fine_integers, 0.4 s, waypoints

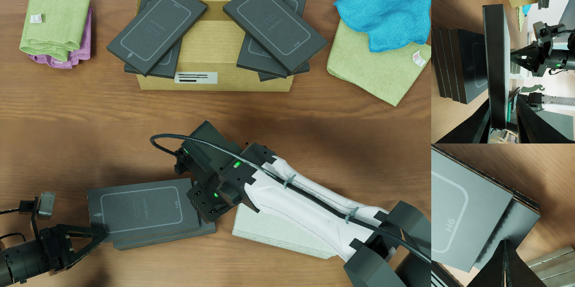R 227 32 68, 2 32 -95, 64 -73 -23, 0. L 152 215 116, 38 -86 -34, 4 -35 94, 27. Camera 32 11 904, 35 0 -94, 0 -100 0
22655,3151,6818,-26726,-9666,-1870,0,15168,21544,11598,19071,3012,3511,2662

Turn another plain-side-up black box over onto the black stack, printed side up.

22514,3249,6425,-26721,-9746,-1800,0,14819,22053,7556,18993,3106,3191,3948
